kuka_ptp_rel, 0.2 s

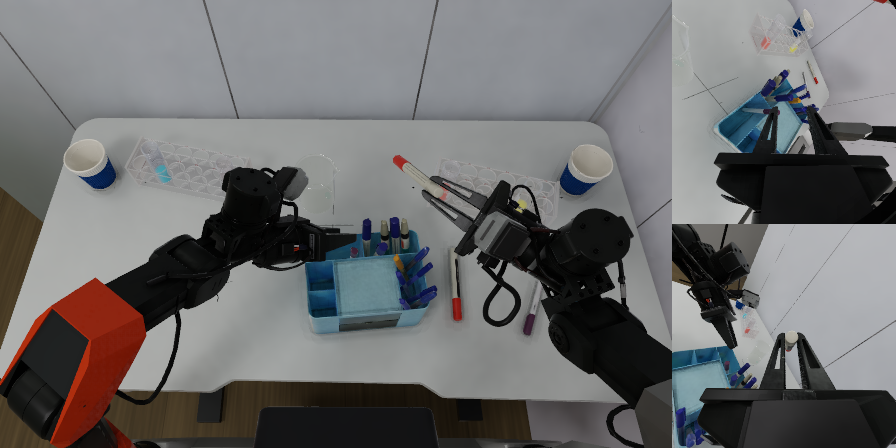R joints 18 87 -45 -46 37 -32, 319 -120 333, 56 83 8, 64 -49 59, 13. L joints -36 107 -72 -2 -29 -31, 320 -3 189, 35 -81 -47, -51 -58 63, 37. Camera 5 -5 853, 45 1 -89, 1 -100 -1

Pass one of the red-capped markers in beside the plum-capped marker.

R: PTP_REL {A1 1.61, A2 0.77, A3 4.46, A4 -6.68, A5 2.46, A6 -1.83}
R: GRIP(0.0)
L: PTP_REL {A1 1.63, A2 0.78, A3 -1.17, A4 0.67, A5 -4.03, A6 -3.36}
L: GRIP(36.7)
